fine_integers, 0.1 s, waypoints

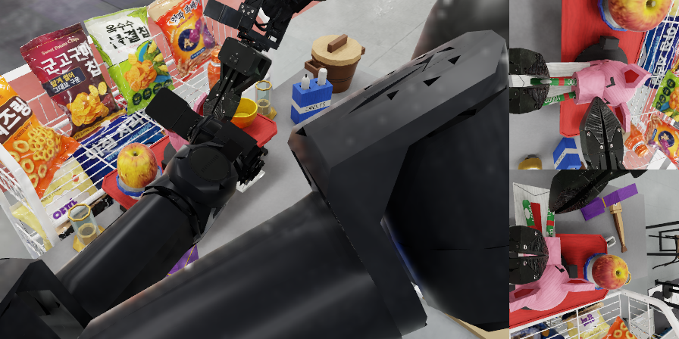R 468 -44 170, 8 65 -76, 99 -12 1, 0. L 392 -7 149, 45 -49 -75, -11 -86 50, 10. Camera -13 426 726, 44 -55 -71, -78 -62 0
46782,-4432,16996,-19295,-17137,-7245,0,39197,-651,14912,25262,269,6388,1009

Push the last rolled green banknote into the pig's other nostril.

46525,-4689,16232,-19421,-17168,-7119,0,40613,-832,14882,25257,308,6436,0
